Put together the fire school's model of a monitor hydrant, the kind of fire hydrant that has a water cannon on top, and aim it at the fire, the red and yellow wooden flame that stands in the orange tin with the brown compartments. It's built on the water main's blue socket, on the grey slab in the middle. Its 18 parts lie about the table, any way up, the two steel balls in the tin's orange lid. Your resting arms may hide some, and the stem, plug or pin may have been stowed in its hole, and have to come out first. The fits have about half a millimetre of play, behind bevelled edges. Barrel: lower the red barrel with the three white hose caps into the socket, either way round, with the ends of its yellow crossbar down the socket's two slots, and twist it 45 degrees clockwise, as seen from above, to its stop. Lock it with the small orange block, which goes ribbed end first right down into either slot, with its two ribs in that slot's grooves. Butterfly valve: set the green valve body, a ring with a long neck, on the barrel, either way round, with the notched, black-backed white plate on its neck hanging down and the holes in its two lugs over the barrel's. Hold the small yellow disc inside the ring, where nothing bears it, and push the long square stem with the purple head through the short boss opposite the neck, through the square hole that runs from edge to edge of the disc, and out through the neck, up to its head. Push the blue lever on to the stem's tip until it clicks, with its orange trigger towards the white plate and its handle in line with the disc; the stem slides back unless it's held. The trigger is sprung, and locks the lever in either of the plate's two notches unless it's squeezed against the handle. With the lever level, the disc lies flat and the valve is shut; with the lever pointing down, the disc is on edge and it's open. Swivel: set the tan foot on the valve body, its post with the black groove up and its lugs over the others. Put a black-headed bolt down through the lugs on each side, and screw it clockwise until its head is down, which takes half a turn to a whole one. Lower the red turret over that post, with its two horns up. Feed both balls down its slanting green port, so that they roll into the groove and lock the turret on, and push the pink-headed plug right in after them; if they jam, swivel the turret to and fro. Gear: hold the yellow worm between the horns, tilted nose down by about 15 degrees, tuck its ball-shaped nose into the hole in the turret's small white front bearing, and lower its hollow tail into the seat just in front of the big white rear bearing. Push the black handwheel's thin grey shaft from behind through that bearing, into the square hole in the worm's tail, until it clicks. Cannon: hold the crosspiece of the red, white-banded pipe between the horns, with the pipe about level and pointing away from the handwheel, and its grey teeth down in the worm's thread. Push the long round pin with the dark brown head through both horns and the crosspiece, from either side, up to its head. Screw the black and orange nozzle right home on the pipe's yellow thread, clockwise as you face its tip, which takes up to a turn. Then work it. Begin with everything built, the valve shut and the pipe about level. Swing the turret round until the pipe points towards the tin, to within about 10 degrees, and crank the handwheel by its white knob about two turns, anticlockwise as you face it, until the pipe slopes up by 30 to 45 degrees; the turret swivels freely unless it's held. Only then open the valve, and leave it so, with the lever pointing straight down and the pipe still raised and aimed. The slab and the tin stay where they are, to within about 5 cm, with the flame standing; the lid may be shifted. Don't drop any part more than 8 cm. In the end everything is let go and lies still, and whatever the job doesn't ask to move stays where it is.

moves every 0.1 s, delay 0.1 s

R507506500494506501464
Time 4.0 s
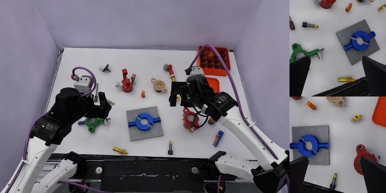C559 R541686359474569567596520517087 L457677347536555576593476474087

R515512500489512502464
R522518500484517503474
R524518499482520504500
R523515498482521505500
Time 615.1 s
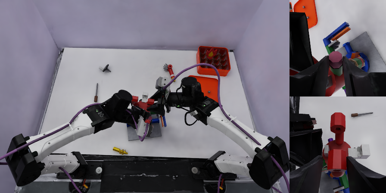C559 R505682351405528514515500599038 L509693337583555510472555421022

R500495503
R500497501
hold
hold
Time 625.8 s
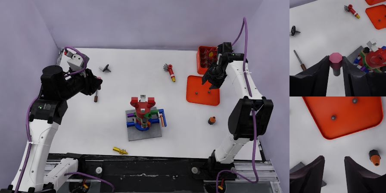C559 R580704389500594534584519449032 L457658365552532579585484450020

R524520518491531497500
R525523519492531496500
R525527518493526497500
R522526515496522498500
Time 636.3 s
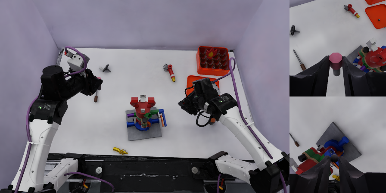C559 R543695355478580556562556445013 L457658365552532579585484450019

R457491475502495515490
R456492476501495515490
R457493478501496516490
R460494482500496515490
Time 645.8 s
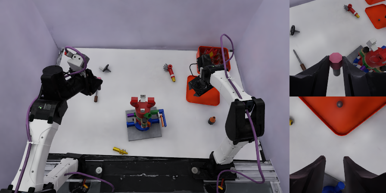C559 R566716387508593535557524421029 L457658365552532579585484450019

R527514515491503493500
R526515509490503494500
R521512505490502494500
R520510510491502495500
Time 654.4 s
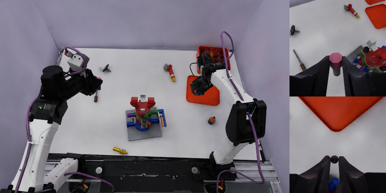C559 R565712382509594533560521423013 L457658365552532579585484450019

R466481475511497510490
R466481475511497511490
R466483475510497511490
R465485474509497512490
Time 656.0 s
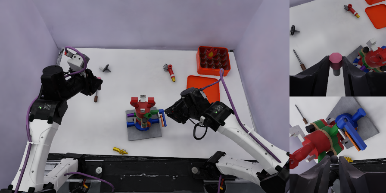C559 R528692345463576553558564450013 L457658365552532579585484450019

R470491494503499514490
R473491498504499514490
R475492499504499513490
R478493499503499511490
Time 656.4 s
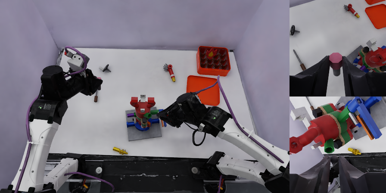C559 R520689340453571553553571453013 L457658365552532579585484450019

R482493501503499509490
R485498502502499508490
R488503502501499506490
R488508500500499505490
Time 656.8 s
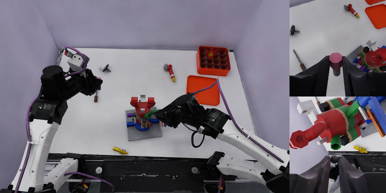C559 R516688340447566554549575456013 L457658365552532579585484450019

R488508500500499505490
R488508500500498505490
R489506500500499504490
R490503501500499504490
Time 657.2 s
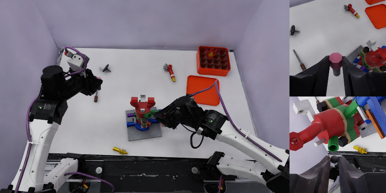C559 R515690340446566553548576456013 L457658365552532579585484450019

R491502501500499503490
R492502501500500503490
R492503501
R492503501
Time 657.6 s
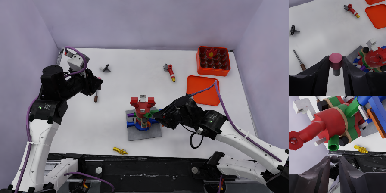C559 R514690339445565553548576456013 L457658365552532579585484450019

R494503501
R496503501
R498500501
hold
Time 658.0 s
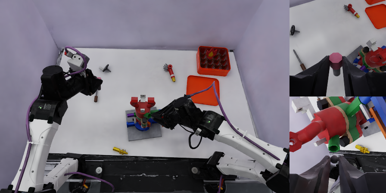C559 R513691339444564553547577456013 L457658365552532579585484450019

hold
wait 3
R498502502500499500490
R495503504
R495503504
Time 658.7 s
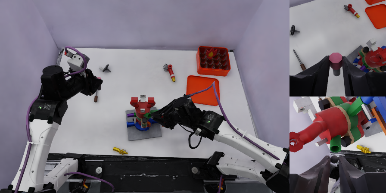C559 R512691340444564553546577456013 L457658365552532579585484450019

R495503505
R496503505
R496502505
R497505505
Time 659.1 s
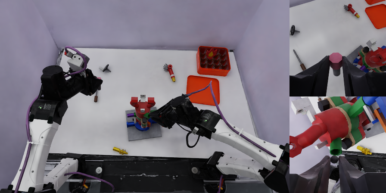C559 R511692341444564552546577456013 L457658365552532579585484450019

R498506505
R498505504
R499503504
R500500503
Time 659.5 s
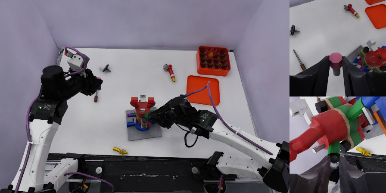C559 R510694341444564552546577456013 L457658365552532579585484450019

R501499503
R501500502
R502500502
R502500502
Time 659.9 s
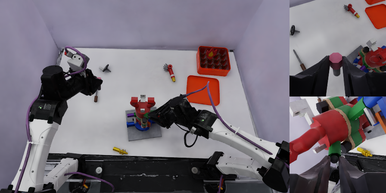C559 R509694342443564552546577456013 L457658365552532579585484450019

R502500501
hold
R501500501500499499514
R501500501500500499505
hold
R500500500500500499495
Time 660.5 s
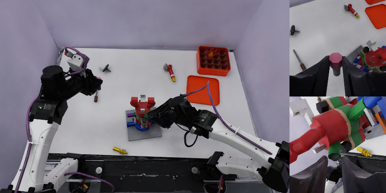C559 R509694342443563552546577456020 L457658365552532579585484450019

hold
hold
hold
hold
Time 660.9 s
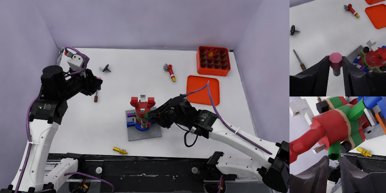C559 R509694342443563552546577457017 L457658365552532579585484450019

hold
hold
hold
hold
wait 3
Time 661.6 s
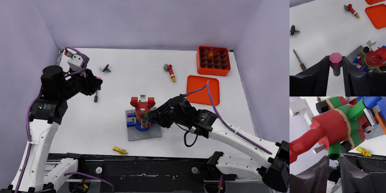C559 R509694342443564552547577456017 L457658365552532579585484450019

L511503494502506504490
L522507488503512508490
R506492494 L533510481505516512490
R512486489 L539514477506519514490
R512484489 L526513482505513512490
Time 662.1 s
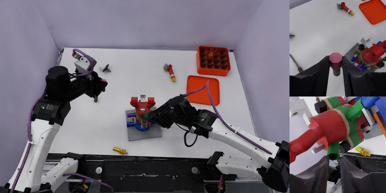C559 R510695342444565551547576456017 L463659363558533575581489442019

R517475490506497500500 L523513483506511511490
R520472492510494498500 L524513483506511512490
R518478494509494498500 L522512484506510510490
R522476500513492496500 L526511483507512510490
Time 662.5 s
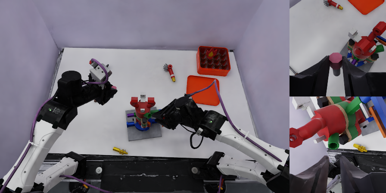C559 R514690339444564552549576458017 L473662357566536566571499429019

R524476505516489494500 L526513484508511511490
R520479505514489494500 L522510487507509509490
R520476506517487493500 L527510485509512509490
R519476506519485492500 L527511488510512509490
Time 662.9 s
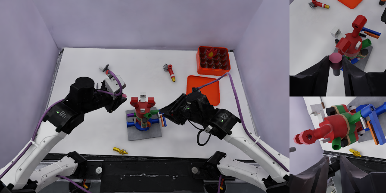C559 R522683342445560557556578472017 L484666349573539556557510418019

R515481504516487493500 L523510492508509508490
R517478508518487493500 L529511488509512508490
R517477508520486492500 L530510489511513508490
R512479506517487494500 L525507491510511506490
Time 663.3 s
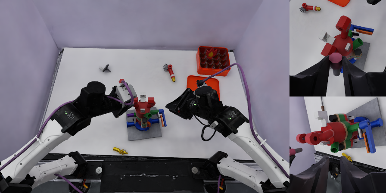C559 R528679346444557560564576488017 L492670344577542548545519413019

R515477509519487492500 L528509489511513507490
R515476509521486491500 L529510489512513507490
R519473514524485488500 L536512484514517508490
R521473517526486487500 L539515482514519508490
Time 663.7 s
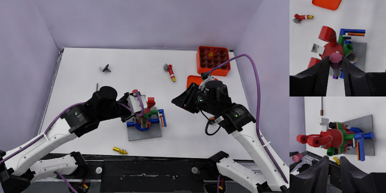C559 R535674350444552564571570505017 L501673339580545540529529409019

R518474517527485486500 L536516486515519508490
R517475517527485485500 L534515487516520507490
R516475518527486484500 L528511490515518505490
R515472519528486485500 L522507491513517502490
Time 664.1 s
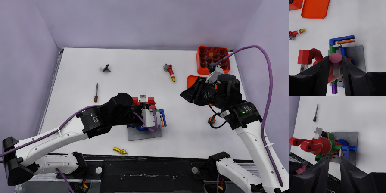C559 R542670355445548568578559522017 L511678334582548530510539408019

R508475514523488489500 L514502493510512500490
R506477513521490490500 L512501493508512500490
R504478512520491490500 L512502492507511500490
R505477512519492491500 L513504491506511500490
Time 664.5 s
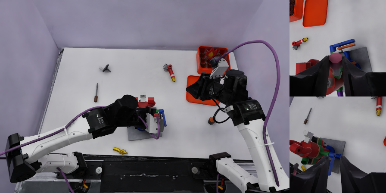C559 R548666361445543572583541539017 L515681333584549524497549413019

R504478511517493493500 L511503492505510500490
R503479510516494494500 L508504494504508500490
R502481508515494495500 L505506496503507500490
R502481508515494495500 L503508497502506501490
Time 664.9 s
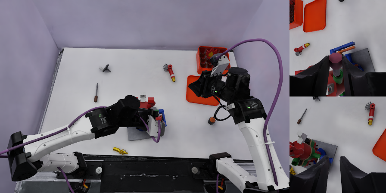C559 R550663364445540574584529546017 L517682332585549521491552415019

R503481508515495495500 L502509498502505501490
R502481508515495495500 L501509499502505501490
R501481507513495496500 L501508500501504501490
R499483505511496498500 L501506500501503501490
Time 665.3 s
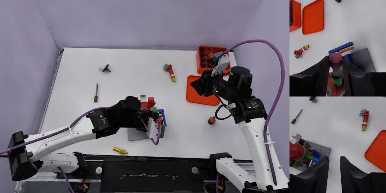C559 R552662365446538575584521550017 L518683332585549518487553416019

R498484504509497499500 L502503500
R496485502508497500500 L502502499
R496486502507497501500 L501501499
R497486502507498502500 L501501498
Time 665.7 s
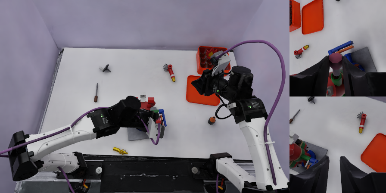C559 R553661366446537576584516552017 L518685332585550518486554417019

R497486502506498502500
R496488501506498502500
R497491500504498501500
R498494499
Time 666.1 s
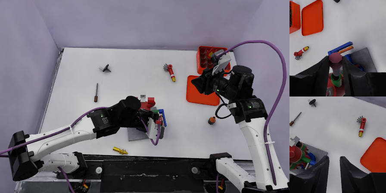C559 R552659367445533576583515554017 L518685332585550517485554417019

R499497498
R500499498
hold
hold
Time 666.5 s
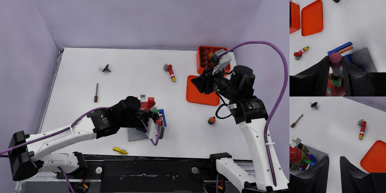C559 R552658367443531576582514555017 L518685332585550516484554417019

hold
hold
L499501503500499499490
L498501505
L499501504
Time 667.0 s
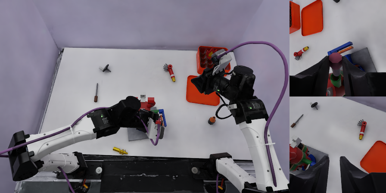C559 R552657367443531576582514555017 L518685332585550517485554417019

L500498502
L500499501
L498502502
L496504503
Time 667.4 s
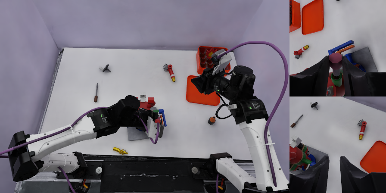C559 R552657367443531576582514555017 L517686333585549518486554417019

L496504503
L497501501
L498500500
L496502501
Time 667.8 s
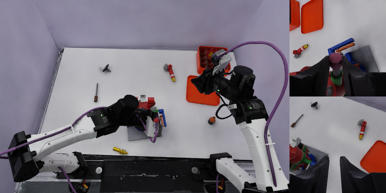C559 R552658366443531576582514555017 L516687335585549517486554417020

L494504502
L492506503
L490508504500498502490
L490509504500498503490
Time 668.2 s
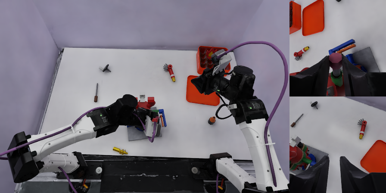C559 R552658366443531576582514555017 L516687335587547516486555417020

L491509504500497504490
L491509504499497504490
L491509504499496504490
L491509504499496504490
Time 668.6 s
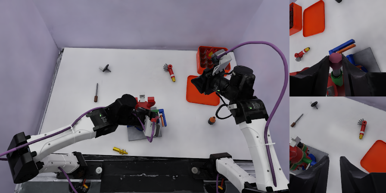C559 R552658366443531576582514555017 L516687335587546515485555418020

L491509503499496504490
L494506501499498504490
L496504499499499503490
L496503499
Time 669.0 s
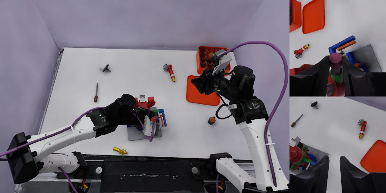C559 R552658366443531576582514555017 L515689336586547517486555418020

L497503499
L498501498
L501498497
L502497497
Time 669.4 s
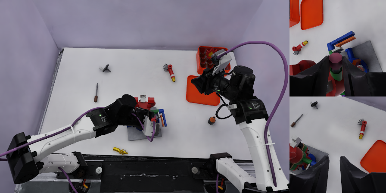C559 R552658366443531576582514555017 L513690337584551519486554417020

L502496497
L502496498
L502497498
L502496498
L502496498
L501498499501502498490
L499500501501502498490
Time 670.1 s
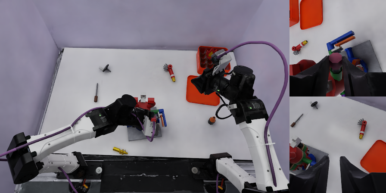C559 R552658366443531576582514555017 L513690336584551519486554417020

L497504504
L494507506502501499490
L492511506502500501490
L492513507503499502490
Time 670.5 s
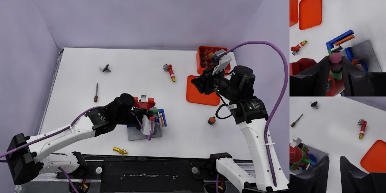C559 R552658366443531576582514555017 L512691337585550517485553417019

L494512506502498502490
L493514507502497503490
L492516508501496504490
L492515507501496504490
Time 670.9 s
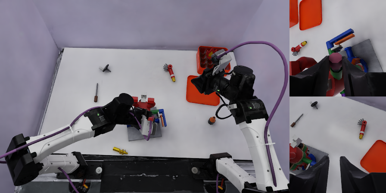C559 R552658366444531576582514555017 L512691337585550517485554417019

L492515507501496504490
L496510506501497502490
L499505504502499500490
L499505504
L498505504
L498506504
L498506504
L498506504
L498506504
L499505504
L499504504
L500502502
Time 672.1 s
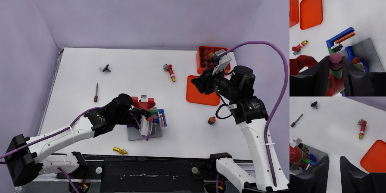C559 R552658366444531576582514555017 L511692338585550518485555418019

L500502502
L500502502
L500502502
hold
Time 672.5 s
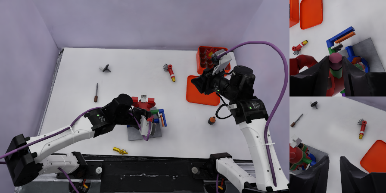C559 R552658366444531576582514555017 L511692338585549518485555418019

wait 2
R511492498502504501500
R522485495505508502500
R538474491509513503500
R545466485512515503500
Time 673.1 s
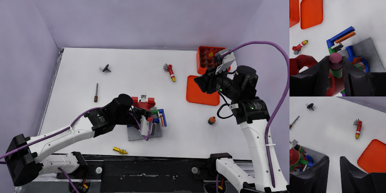C559 R555657367447531579584514552017 L511692338585549518485555418019

R548461482514516502500
R546461481514515501500
R527476487508508501500
R508489492504501501500
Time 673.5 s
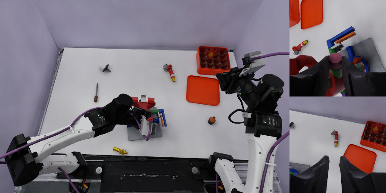C559 R573645364466517593594508533017 L511692338585549518485555418019

R493498496501495502500
R490500497500494502500
R492501498500496501500
R493501499500496501500
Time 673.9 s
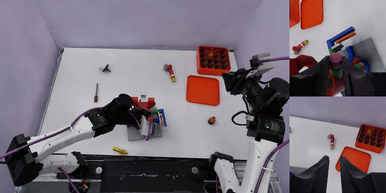C559 R577641361470512595595506529017 L511692338585549518485555418019

R495501499
R496501500
R497501500
R499502500
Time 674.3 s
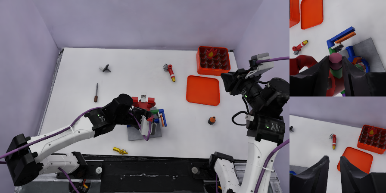C559 R575641361468512594595507532017 L511692338585549518485555418019

hold
R500502501
R501503502
R501503501
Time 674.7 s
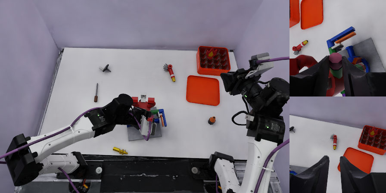C559 R575641361467512594594507532017 L511692338585549518485555418019

R501503501
R501502500
L503500502500494500490
L506500504500488500490
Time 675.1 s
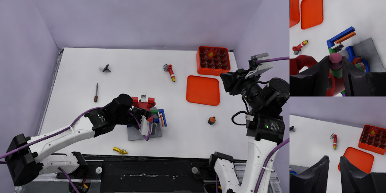C559 R575642361467512594594507532017 L511692338585549518486555418019

L508500508499481500490
L508500511499476499490
L507500515498472499490
L507500516497470499490
